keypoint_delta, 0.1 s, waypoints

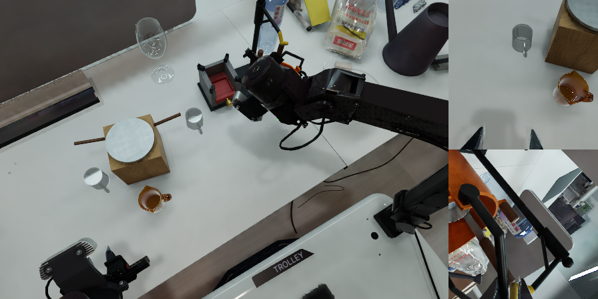R 107 503 397, -5 50 87, -74 -61 30, 6. L -227 564 11, -39 64 66, 86 0 51, 31. Camera 771, 0 93 37, 100 -1 0

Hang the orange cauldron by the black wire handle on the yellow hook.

R506491502511483509520490506 L500500501503500502495499497
